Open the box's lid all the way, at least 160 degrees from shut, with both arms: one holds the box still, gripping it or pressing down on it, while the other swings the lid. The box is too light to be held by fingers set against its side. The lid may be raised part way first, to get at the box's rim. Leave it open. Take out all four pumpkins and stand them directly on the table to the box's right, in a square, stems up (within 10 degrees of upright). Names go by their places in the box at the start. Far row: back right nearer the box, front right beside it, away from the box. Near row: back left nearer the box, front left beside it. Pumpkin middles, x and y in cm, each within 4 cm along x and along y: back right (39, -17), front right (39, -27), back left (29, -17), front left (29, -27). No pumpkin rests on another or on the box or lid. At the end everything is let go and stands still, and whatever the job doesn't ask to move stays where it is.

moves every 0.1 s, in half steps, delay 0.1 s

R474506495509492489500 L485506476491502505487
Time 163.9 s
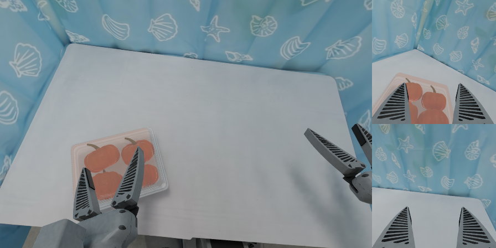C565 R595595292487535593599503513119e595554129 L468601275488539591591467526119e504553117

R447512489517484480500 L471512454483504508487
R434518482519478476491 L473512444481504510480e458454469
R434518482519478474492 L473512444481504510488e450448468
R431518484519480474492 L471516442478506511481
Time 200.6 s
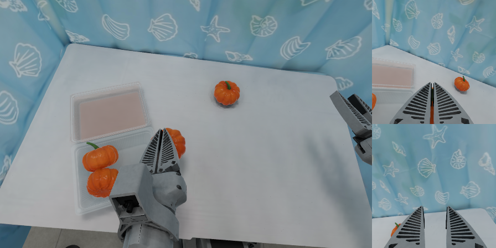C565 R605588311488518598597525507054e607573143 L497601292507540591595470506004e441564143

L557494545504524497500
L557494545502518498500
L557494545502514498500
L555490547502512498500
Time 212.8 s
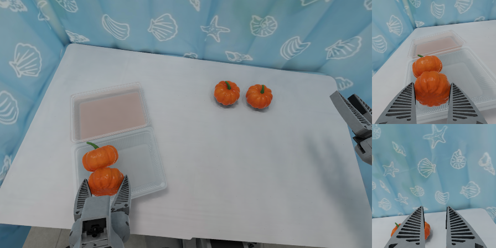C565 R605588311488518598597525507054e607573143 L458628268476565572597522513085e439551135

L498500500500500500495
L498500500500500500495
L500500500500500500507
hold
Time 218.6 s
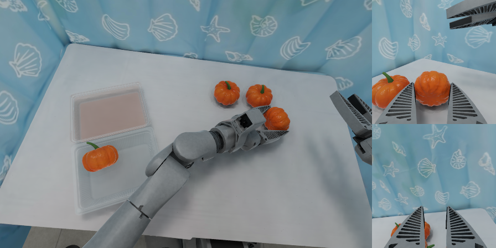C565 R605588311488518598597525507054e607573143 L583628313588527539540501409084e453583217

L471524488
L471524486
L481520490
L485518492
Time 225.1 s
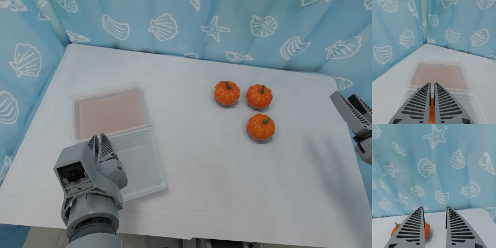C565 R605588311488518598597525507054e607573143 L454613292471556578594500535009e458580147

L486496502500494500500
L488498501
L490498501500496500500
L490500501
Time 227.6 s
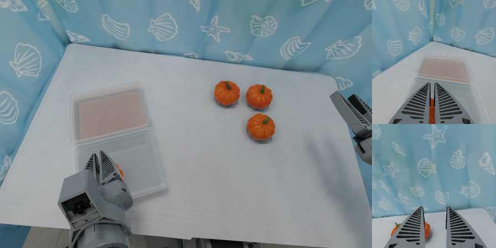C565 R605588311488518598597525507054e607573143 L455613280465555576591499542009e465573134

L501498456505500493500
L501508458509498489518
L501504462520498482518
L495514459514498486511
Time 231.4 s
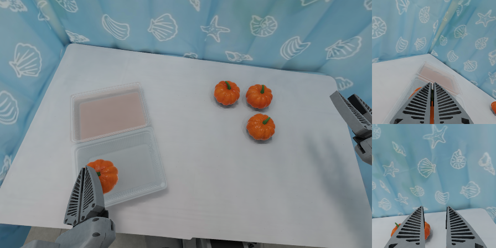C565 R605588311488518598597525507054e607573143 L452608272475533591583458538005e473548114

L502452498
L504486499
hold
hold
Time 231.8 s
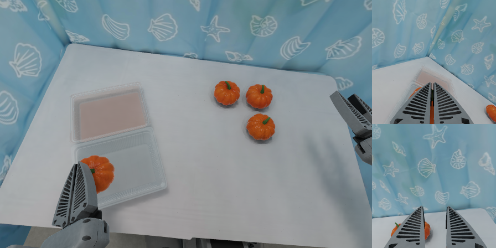C565 R605588311488518598597525507054e607573143 L453600272476533591583458537005e471543112

hold
L527498513502514496500
L553498527503528494500
L564500534501536494500
L566500536503536494500
L568500537503536494500
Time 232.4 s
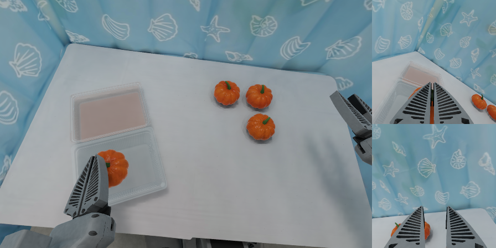C565 R605588311488518598597525507054e607573143 L462600276494533594587455521005e464543114

L566498536503536494500
L568498537503536494500
L566500536503534494500
L564500538502530496500
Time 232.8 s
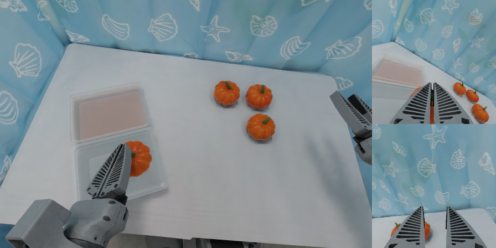C565 R605588311488518598597525507054e607573143 L476600283519532593587450499005e452546121

L564498538504524497500
L564498538504522497500
L562498538502520496500
L562498538502520496500
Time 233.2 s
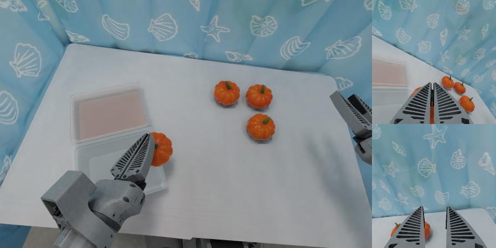C565 R605588311488518598597525507054e607573143 L489601289536530588584447484005e443553132

L562500538504520499500
L562500538504520499500
L560498540504520497500
L560496540504520497500
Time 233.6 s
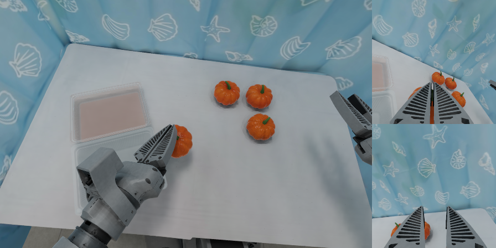C565 R605588311488518598597525507054e607573143 L502603295549528583579445472005e437560144

L558498539502520498500
L558498539502518498500
L558498539504518497500
L557498541504514497500
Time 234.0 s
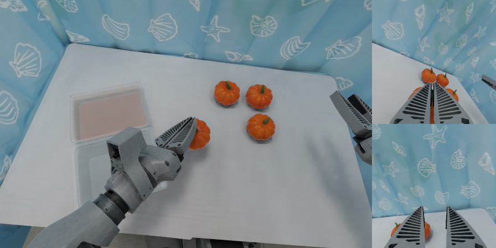C565 R605588311488518598597525507054e607573143 L515605301560527575573443462005e434566158

L553502543504508500500
L553504543504504500500
L553504541504504500500
L553504541504506499500
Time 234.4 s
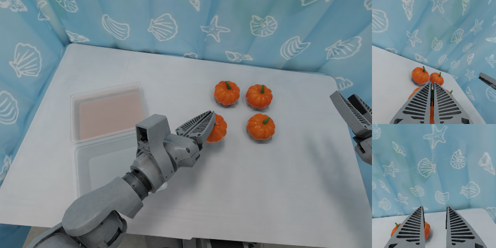C565 R605588311488518598597525507054e607573143 L528608307565526571570443457005e435573170

L553506541504506499500
L546514538
L536518533502504500500
L519510523
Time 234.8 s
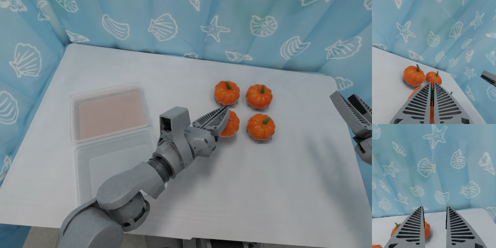C565 R605588311488518598597525507054e607573143 L539612313568525569568443454005e439580180

L510512515
L509522509502502498500
L505522509
L503516508
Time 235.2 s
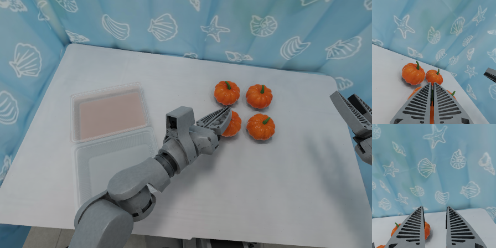C565 R605588311488518598597525507054e607573143 L541617315570525568567443452005e441582183

L503512506
L503508506
L501502506502502500516
L500500504502502500516
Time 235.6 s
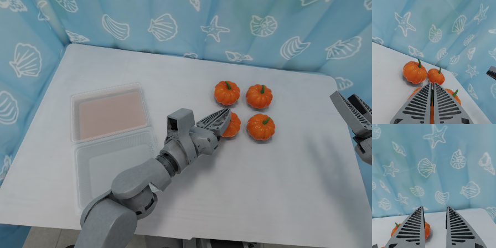C565 R605588311488518598597525507054e607573143 L542620316570524568566442452007e442583184

L500498502502500500510
hold
hold
hold
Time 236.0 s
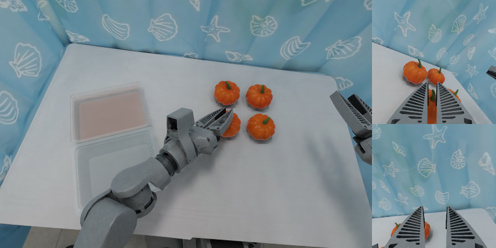C565 R605588311488518598597525507054e607573143 L542620316570524567566443451019e442583184

hold
L497490506500500500520
L495482511500500500520
L495484511500500500511
L497492506
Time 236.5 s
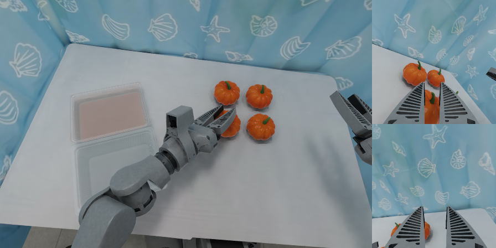C565 R605588311488518598597525507054e607573143 L542618317570524568566443452037e442582185

L498498504
L498498504
L498498502
hold
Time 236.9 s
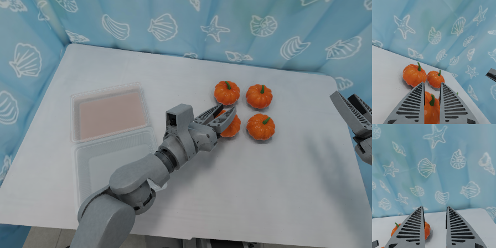C565 R605588311488518598597525507054e607573143 L541617318570523568566443451038e442582185

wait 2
L482480500
L466462498
L465460486
L469464476
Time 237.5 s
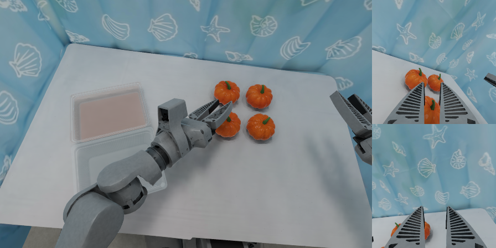C565 R605588311488518598597525507054e607573143 L536611318570523568566443451038e439580184

L469464470
L472464466
L474464465
L474464465
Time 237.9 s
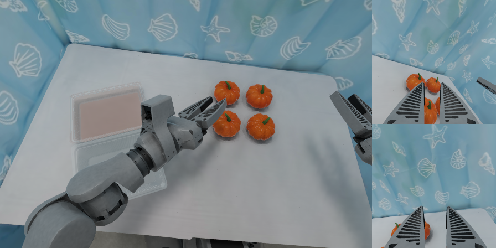C565 R605588311488518598597525507054e607573143 L529602314570523568566443451038e435575178

L474464465
L474466465
L487486476
L499504488
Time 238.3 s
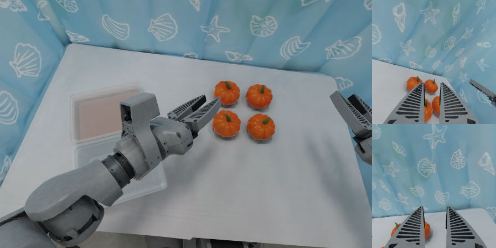C565 R605588311488518598597525507054e607573143 L523593308570523568566443451038e431570172

L503504494
L502502496
L500502498
L500502498
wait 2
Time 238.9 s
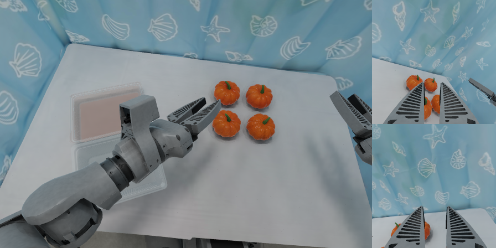C565 R605588311488518598597525507054e607573143 L523594307570524568566443451038e431569172

hold
hold
hold
hold
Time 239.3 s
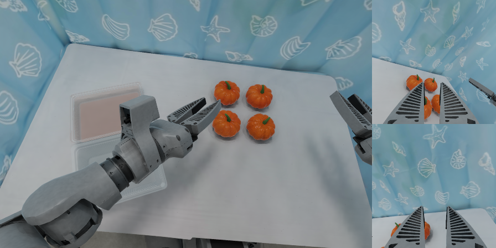C565 R605588311488518598597525507054e607573143 L523594307570524568566443451038e431569172

hold
hold
hold
hold
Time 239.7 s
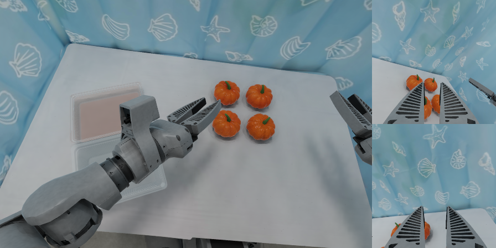C565 R605588311488518598597525507054e607573143 L523594307570524568566443451038e431569171

hold
hold
hold
hold
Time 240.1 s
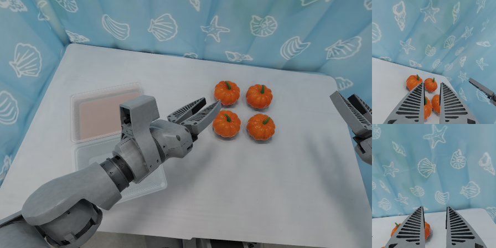C565 R605588311488518598597525507054e607573143 L523594307570524568566443451038e431569171

done
